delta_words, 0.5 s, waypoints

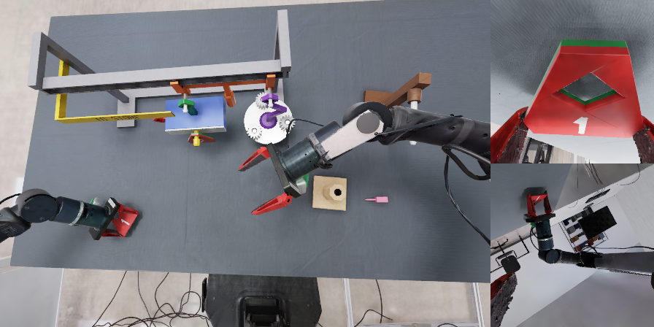R -20 455 23, -82 34 -46, 27 -48 -84, 97. L -402 686 -76, 42 87 -25, 52 0 86, 72. Camera 717, -7 99 15, 100 7 0

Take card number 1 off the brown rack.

R away 1 tipnear 1 open 1 L left 1 down 5 cw 1 close 16
